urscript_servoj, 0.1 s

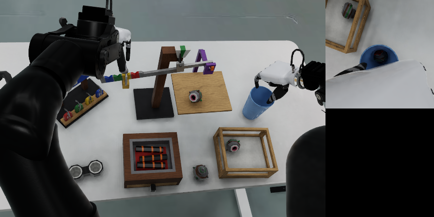R joints 96 -33 -43 60 -71 4 11, 522 -259 75, -15 29 -95, 94 33 -5, 54, tips -45 114 187, -44 184 202, -49 123 148, -68 130 137, -88 137 128. L joints -122 27 50 -68 26 -23 4, 507 175 229, -19 -44 -88, 98 -11 -16, 39, tips 36 108 189, 38 182 200, 43 125 148, 65 130 140, 85 134 133. Camera 21 201 850, 50 -15 -86, -7 -99 13
servoj([1.6680, -0.5762, -0.7475, 1.0415, -1.2445, 0.0637, 0.1934]) # right
rq_move(108) # right
set_thumb([-0.045, 0.114, 0.187]) # right
set_index([-0.044, 0.184, 0.202]) # right
set_middle([-0.049, 0.123, 0.148]) # right
set_ring([-0.068, 0.130, 0.137]) # right
set_little([-0.088, 0.137, 0.128]) # right
servoj([-2.1373, 0.4629, 0.8784, -1.1883, 0.4463, -0.3961, 0.0686]) # left
rq_move(151) # left
set_thumb([0.036, 0.108, 0.189]) # left
set_index([0.038, 0.182, 0.200]) # left
set_middle([0.043, 0.125, 0.148]) # left
set_ring([0.065, 0.130, 0.140]) # left
set_little([0.085, 0.134, 0.133]) # left

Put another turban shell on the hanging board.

servoj([1.6978, -0.5936, -0.7489, 1.0334, -1.2468, 0.0912, 0.2231]) # right
rq_move(93) # right
rq_move(142) # left
set_index([0.039, 0.182, 0.200]) # left
